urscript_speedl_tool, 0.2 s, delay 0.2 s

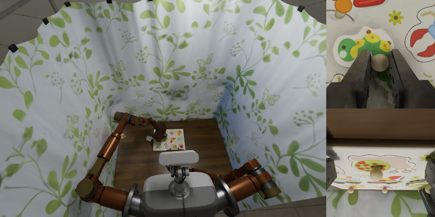R 75 1274 535, -2 71 71, -100 0 -3, 66. L -7 1269 633, 39 90 -17, -37 -1 -93, 11. Camera 1298, -2 78 62, 100 2 0

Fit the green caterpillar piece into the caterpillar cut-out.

speedl(in_tool([0.000, 0.000, 0.000, 0.00, 0.00, 0.00]), a=5) # right
rq_move(59) # right
speedl(in_tool([-0.009, 0.002, 0.015, 0.00, 0.00, 0.00]), a=5) # left
rq_move(255) # left
